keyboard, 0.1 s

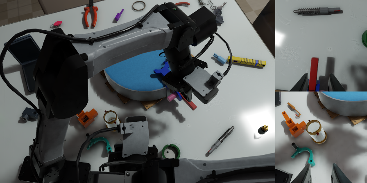R -69 579 169, -28 65 71, 96 22 18, 26. L 104 603 305, 30 91 -29, -75 4 -66, 24. Camera 737, -6 88 47, 100 7 0

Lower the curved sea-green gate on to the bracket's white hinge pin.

R> a7 f11 s2 q1 l1
